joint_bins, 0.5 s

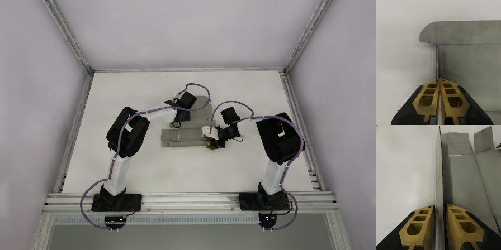R joints 21 107 48 -13 -41 -63, 272 -81 15, -3 69 -72, 100 3 -2, 17. L joints -38 122 84 -26 -21 -35, 420 52 40, 53 4 -85, 4 -100 -3, 1. Camera -157 11 955, 49 0 -87, -1 -100 0

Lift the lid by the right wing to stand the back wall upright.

127 131 128 123 127 126 0 130 133 138 113 137 125 0
